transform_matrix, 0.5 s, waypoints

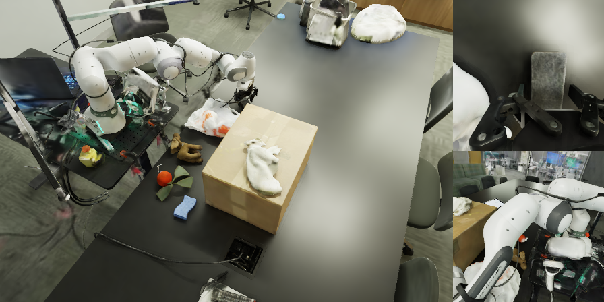R 442 620 18, 0 0 -100, 60 80 0, 78. Camera 1049 -654 1341, -31 53 -79, 86 50 0
matrix: -0.803 0.596 0.000 0.442 0.596 0.803 0.004 0.620 0.002 0.003 -1.000 0.018; gripper: 0.078

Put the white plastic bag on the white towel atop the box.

matrix: -0.832 0.555 -0.004 0.436 0.555 0.832 0.000 0.598 0.004 -0.002 -1.000 0.132
